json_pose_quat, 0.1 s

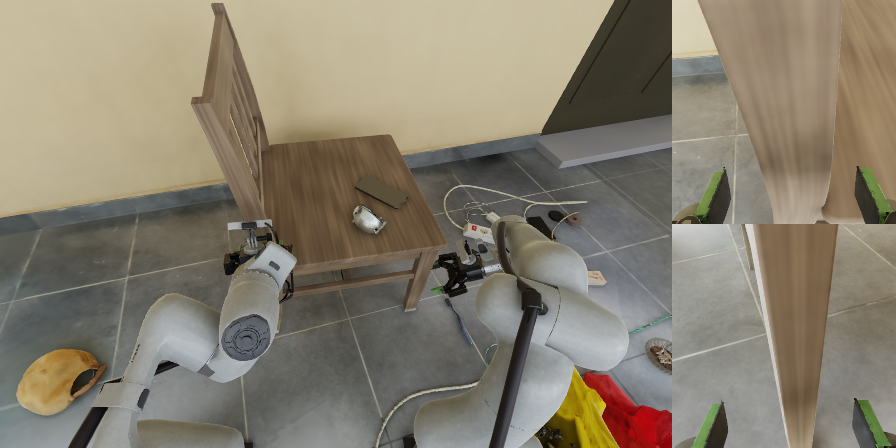R 475 -342 213, 4 88 -48, 100 -6 -2, 87. L 385 160 518, 87 11 -48, 14 -99 2, 88. Camera -103 10 1146, 66 -4 -75, -3 -100 2
{"right": {"position": [0.475, -0.342, 0.213], "rotation": [0.357, -0.631, -0.586, -0.364], "gripper": 0.087}, "left": {"position": [0.385, 0.160, 0.518], "rotation": [0.028, -0.857, -0.065, -0.510], "gripper": 0.088}}

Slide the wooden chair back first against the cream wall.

{"right": {"position": [0.476, -0.323, 0.202], "rotation": [0.346, -0.632, -0.586, -0.371], "gripper": 0.088}, "left": {"position": [0.404, 0.159, 0.508], "rotation": [0.032, -0.860, -0.059, -0.506], "gripper": 0.087}}
